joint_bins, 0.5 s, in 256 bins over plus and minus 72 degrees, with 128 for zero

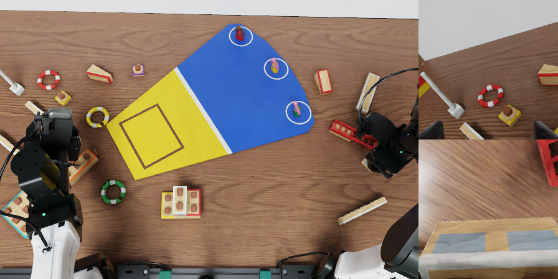R joints -26 96 71 -63 1 -66, 270 -388 108, 3 -4 -100, 64 -77 5, 63. L joints 19 56 19 23 5 26, 325 354 195, 94 25 -23, 14 -90 -40, 48. Camera 15 40 893, 36 -3 -93, 0 -100 3

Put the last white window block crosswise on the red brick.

175 128 131 130 127 146 55 128 128 128 128 128 128 122
